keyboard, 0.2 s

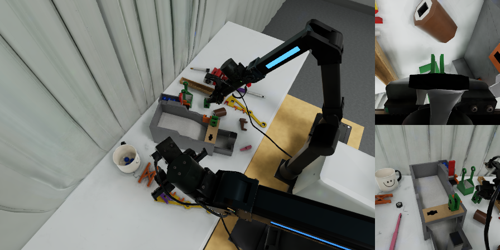R 89 801 613, -66 75 -2, -30 -29 -91, 22. L -63 573 222, -54 62 57, -75 -3 -67, 44. Camera 874, -1 86 52, 100 1 0

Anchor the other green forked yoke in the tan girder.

R> d7 r4 s5 k14 e6 l3 x22 L> d4 f2 w56 e14 l1
